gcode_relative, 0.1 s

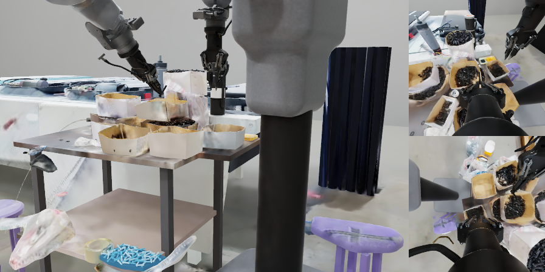R 307 -108 202, 0 2 -100, 100 6 0, 18. L 447 -1 183, -6 -66 -75, -100 5 3, 5. Camera -430 880 285, 60 -77 -20, -79 -62 0

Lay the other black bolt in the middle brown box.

T1 G91 G1 X0.3 Y0.7 Z-0.2 A0.0 B0.0 C0.0 S17.3
T2 G91 G1 X12.5 Y-3.8 Z-1.6 A4.1 B0.0 C1.4 S0.0
